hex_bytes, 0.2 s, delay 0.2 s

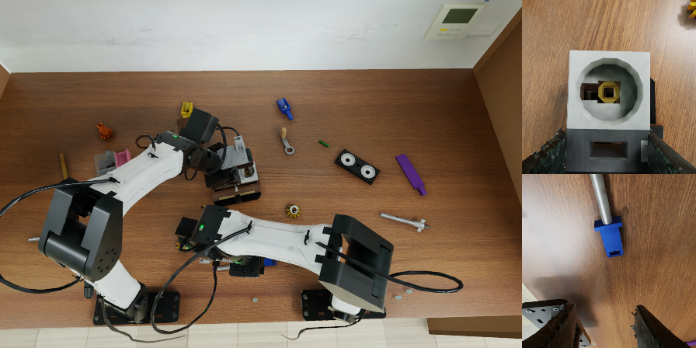R 9 768 145, 35 94 2, 8 -6 100, 38. L -60 780 371, 52 84 15, 22 3 -98, 50. Camera 878, 1 90 43, 100 -2 0

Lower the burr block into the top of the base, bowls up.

8337E482280D77E71F9B2800800800800800800E7C
